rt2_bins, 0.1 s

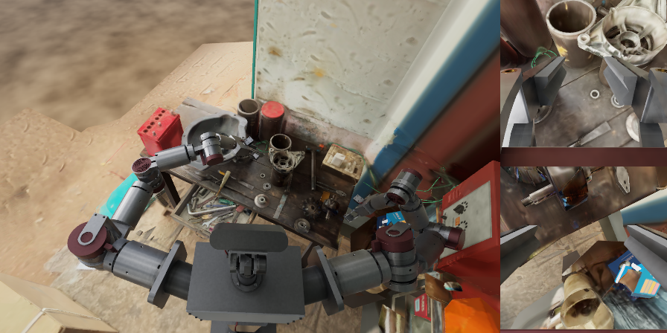R 317 -463 142, 30 2 -95, 62 -76 18, 82. L 572 -34 217, 41 -56 -72, -82 -58 -2, 42. Camera -188 5 1208, 56 0 -83, 3 -100 2

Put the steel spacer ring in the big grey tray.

0 128 128 128 128 128 128 1 127 127 126 128 129 128 125
